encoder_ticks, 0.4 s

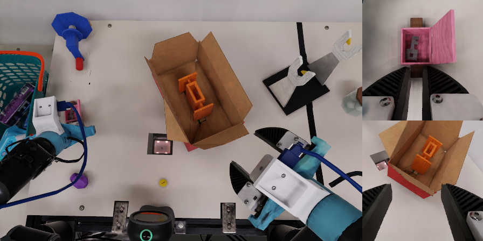R joints 39 38 -46 -4 54 -19, 182 -151 240, 61 44 -66, 76 -57 32, 61. L joints -13 79 -26 38 18 -55, 283 279 19, 49 9 -86, 17 -99 0, 14. Camera 110 -32 700, 27 1 -96, 1 -100 -1
2496,2483,1524,1999,2665,1832,61,1904,2946,1747,2476,2252,1421,14

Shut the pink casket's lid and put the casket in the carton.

2496,2483,1524,1999,2665,1832,60,1903,2905,1714,2365,2320,1534,0
